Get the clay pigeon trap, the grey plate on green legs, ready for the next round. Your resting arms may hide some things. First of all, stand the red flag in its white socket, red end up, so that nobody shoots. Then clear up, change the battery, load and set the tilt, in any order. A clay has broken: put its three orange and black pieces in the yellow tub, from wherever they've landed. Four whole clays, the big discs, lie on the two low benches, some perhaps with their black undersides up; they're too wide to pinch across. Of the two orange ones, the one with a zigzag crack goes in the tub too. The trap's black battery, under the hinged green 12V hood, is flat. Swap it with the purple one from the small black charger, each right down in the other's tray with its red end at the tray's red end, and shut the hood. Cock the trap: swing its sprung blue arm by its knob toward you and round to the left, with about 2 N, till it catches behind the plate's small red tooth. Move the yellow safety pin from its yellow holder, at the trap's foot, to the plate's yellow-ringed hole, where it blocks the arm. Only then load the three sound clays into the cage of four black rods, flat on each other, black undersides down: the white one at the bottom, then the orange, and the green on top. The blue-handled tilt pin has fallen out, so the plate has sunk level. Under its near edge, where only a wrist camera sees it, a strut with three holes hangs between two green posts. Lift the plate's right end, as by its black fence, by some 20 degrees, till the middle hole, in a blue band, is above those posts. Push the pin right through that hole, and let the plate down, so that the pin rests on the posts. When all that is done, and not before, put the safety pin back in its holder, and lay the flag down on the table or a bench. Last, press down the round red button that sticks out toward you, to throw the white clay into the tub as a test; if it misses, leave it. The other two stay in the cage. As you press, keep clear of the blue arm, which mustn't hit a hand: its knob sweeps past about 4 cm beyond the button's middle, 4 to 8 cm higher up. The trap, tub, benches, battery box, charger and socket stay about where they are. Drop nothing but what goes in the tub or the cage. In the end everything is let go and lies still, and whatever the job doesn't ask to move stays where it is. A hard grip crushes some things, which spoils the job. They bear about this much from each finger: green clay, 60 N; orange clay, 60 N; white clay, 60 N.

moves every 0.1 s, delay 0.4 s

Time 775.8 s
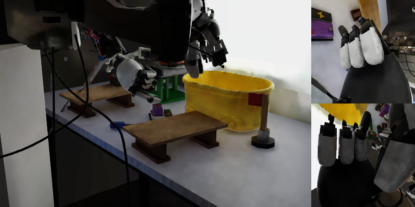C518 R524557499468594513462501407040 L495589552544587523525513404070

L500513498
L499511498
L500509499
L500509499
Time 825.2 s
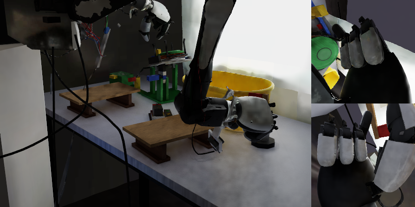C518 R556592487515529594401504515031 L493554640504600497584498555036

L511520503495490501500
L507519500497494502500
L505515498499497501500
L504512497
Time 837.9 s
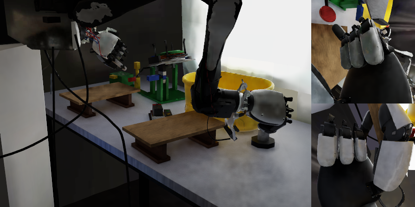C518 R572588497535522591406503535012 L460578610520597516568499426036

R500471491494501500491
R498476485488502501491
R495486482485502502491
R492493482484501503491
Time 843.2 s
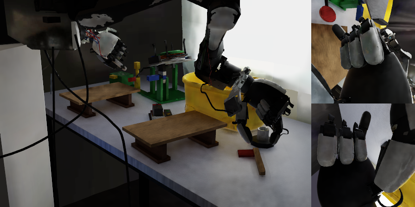C518 R561589462496597477400498508041 L460578610520597516568499426036

hold
hold
hold
hold
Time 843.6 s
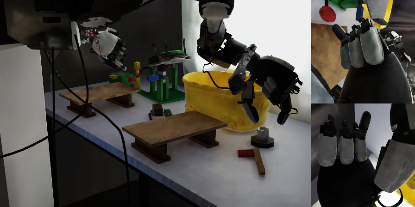C518 R561576456497598478401500512041 L460578610520597516568499426037

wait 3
L508506505502500499500
L515510509503500497500
L517512510503500497500
L511514504
L506515499
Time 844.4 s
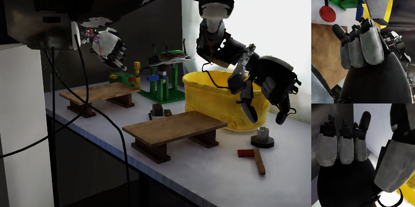C518 R561576457497598479401499511041 L460578610520597517567499426037

L504514498
L503512498500500499500
L503509499
L502509498
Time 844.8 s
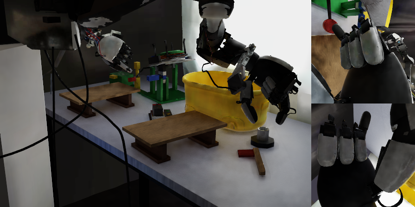C518 R561576457497598479401499511041 L465581613523595520568499426037

L501509498
L501510498
L501509498
L501507498
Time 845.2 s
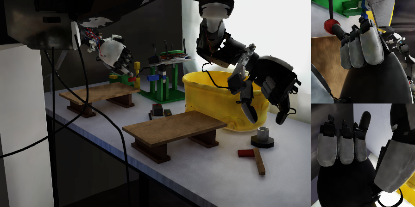C518 R561576457497598479401499511041 L466585612523595520567499426037

L501504499
L500503499
L500503499
L500503499
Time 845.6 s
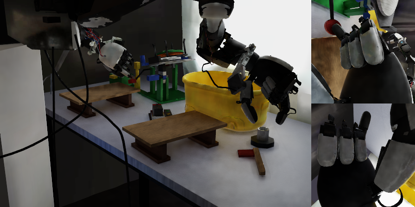C518 R561576457497598479401499511041 L467587612524595520567499426037

L500503500
L500503500
L500502499
L500502499
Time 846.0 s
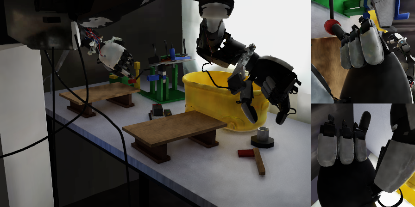C518 R561576457497598479401499511041 L467587612524595520567499426037

L500502500
L500502500
L500502500
L500502500
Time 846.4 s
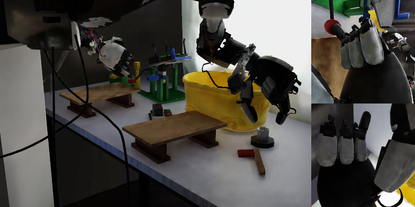C518 R561576457497598479401499511041 L467587612524595520567499426037

L500502499
L497485501500497500521
L494467504500494501521
L496456504500488500518
L500452503501485499512
L501454502502482499508
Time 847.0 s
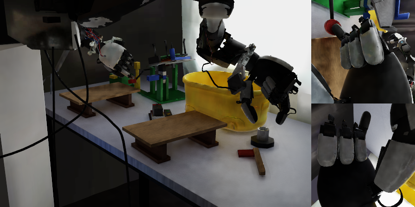C518 R561576457497598479401499511041 L466587612524595520568499426038

L502453502502481499506
L501467501502488499505
L501479502503496499505
L499491502
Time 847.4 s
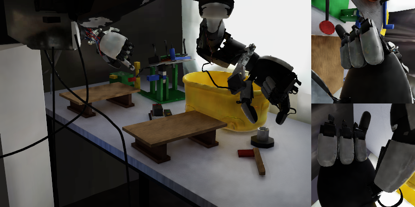C518 R561576457497598479401499511041 L465576612518596522580499439052

L500494501
L500494500
L500495500
L500496501
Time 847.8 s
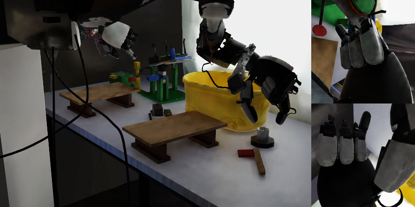C518 R561576457497598479401499511041 L466567613515595526588499452054

L500497500
hold
hold
hold
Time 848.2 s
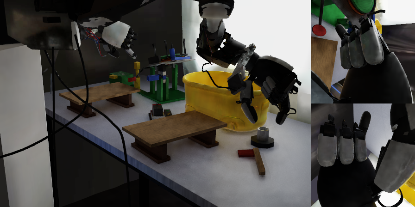C518 R561576457497598479401499511041 L466566613515595526587499451054

hold
hold
hold
hold
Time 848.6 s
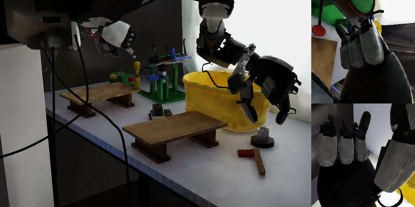C518 R561576457497598479401499511041 L466566613516595527587499451054

hold
hold
hold
hold
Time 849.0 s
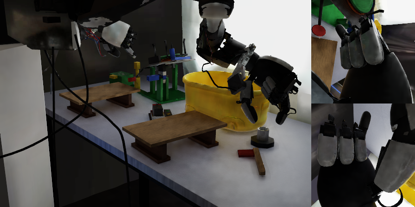C518 R561576457497598479401499511041 L466566613516595527587499451054

hold
hold
hold
hold
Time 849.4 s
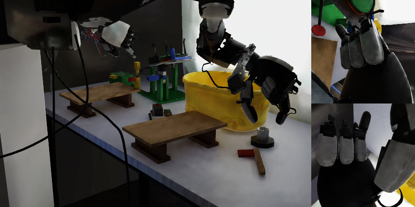C518 R561576457497598479401499511041 L466566613516595527587499451054

done
